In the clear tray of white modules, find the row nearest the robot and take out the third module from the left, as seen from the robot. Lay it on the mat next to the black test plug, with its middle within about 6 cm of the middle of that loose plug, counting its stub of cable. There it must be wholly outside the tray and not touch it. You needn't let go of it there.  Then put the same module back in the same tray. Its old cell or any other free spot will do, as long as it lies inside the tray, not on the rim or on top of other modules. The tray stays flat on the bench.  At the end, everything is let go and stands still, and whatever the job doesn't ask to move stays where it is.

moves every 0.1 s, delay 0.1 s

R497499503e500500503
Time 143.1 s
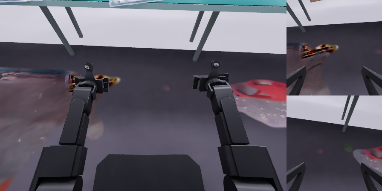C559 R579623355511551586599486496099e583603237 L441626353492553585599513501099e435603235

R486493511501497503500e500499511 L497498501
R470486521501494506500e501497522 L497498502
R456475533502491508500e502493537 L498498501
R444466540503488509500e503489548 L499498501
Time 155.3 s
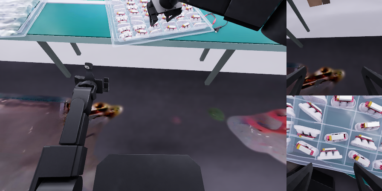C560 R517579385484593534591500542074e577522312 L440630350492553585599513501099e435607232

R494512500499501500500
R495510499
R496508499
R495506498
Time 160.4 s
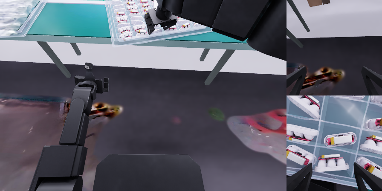C560 R514588385485593534591500542069e573527313 L440630350492553585599513501099e435607232

R502500501500500500492
R503500501500500500492
R503500501500501500492
R503500501500501500492
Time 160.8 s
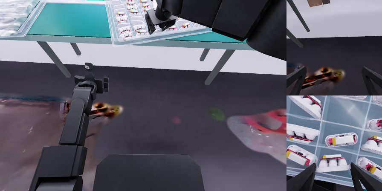C560 R514589385484593534591500542061e573527313 L440630350492553585599513501099e435607232

R502500501500500500495
R503500501500500500495
R503500501500501500506
R503500501
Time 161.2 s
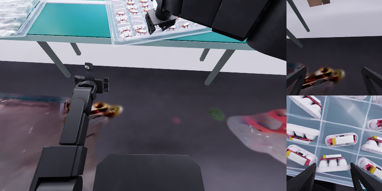C560 R514589385484593534591500542061e573527313 L440630350492553585599513501099e435607232

R503500501
R502500501
R503500501
R502500501
R502500501
R503500501
R502500500
R502500501
R502500501
R503500501
R502500501
R503500501
R503500501
R503500501
R503500501
R502500501
R502500500
R503500501
R502500501
R502500500
R503500501
R502500500
R502500501
R502492501
R502485502
R503473507
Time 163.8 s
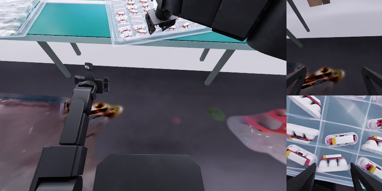C560 R515588385485593533591500542061e573526313 L440630350492553585599513501099e435607232

R503461512
R517460515502502502500
R527467513502504502500
R535477509501505502500
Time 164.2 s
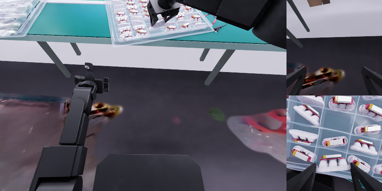C560 R519578388486593533591499541061e575521313 L440630350492553585599513502099e434607232

R541482507501506502500
R537481504501505502500
R534481501501504502500
R519484501502502502500
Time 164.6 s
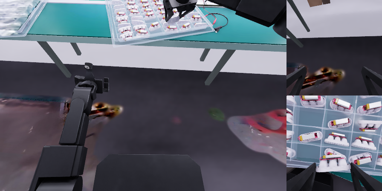C560 R535576390490594534594498534061e584520310 L440630350492553585599513501099e435607232

R521486501502503503500
R526487499501503503500
R537486499501505502500
R528487501501504502500
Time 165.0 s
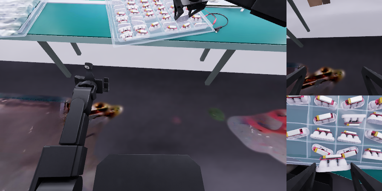C560 R546575389491594534596498528061e591519308 L440630350492553585599513502099e435607232

R523488500502503502500
R525488499502504502500
R534488498501504502500
R527489500501504502500
